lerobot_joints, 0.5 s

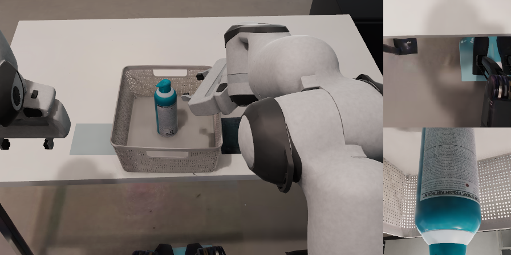R joints 10 35 -2 -99 94 130 98, 713 -48 215, 39 82 -42, -90 43 -1, 76. L joints 23 -14 -16 -141 -5 127 56, 447 303 293, 0 -1 -100, 0 -100 1, 78. Camera -106 -39 948, 67 0 -74, 0 -100 0
{"right_j1.pos": 10.1, "right_j2.pos": 35.0, "right_j3.pos": -2.1, "right_j4.pos": -98.7, "right_j5.pos": 93.8, "right_j6.pos": 130.0, "right_j7.pos": 97.7, "right_grip.pos": 98, "left_j1.pos": 23.1, "left_j2.pos": -13.8, "left_j3.pos": -15.9, "left_j4.pos": -140.9, "left_j5.pos": -5.2, "left_j6.pos": 127.5, "left_j7.pos": 55.9, "left_grip.pos": 100}

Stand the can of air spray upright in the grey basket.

{"right_j1.pos": 8.8, "right_j2.pos": 28.1, "right_j3.pos": -3.7, "right_j4.pos": -103.5, "right_j5.pos": 90.3, "right_j6.pos": 127.6, "right_j7.pos": 100.8, "right_grip.pos": 100, "left_j1.pos": 23.1, "left_j2.pos": -13.8, "left_j3.pos": -15.9, "left_j4.pos": -140.9, "left_j5.pos": -5.2, "left_j6.pos": 127.5, "left_j7.pos": 55.9, "left_grip.pos": 100}
